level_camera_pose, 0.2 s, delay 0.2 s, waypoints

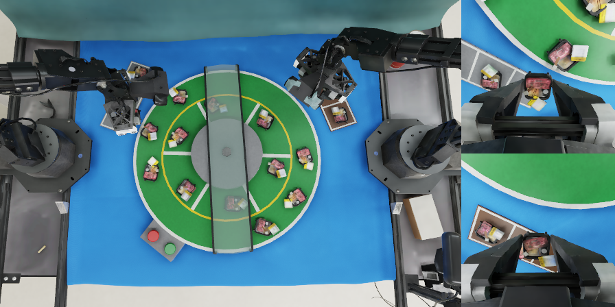R 224 715 343, 1 100 -1, -74 1 67, 36. L -255 719 274, 0 100 0, 19 0 -98, 36. Camera 795, 0 97 23, 100 0 0
R556679336501600499426501567036 L436680319500600500519500402036

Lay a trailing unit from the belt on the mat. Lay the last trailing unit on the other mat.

R563683348502600498434503575000 L427685321500600499523499403000
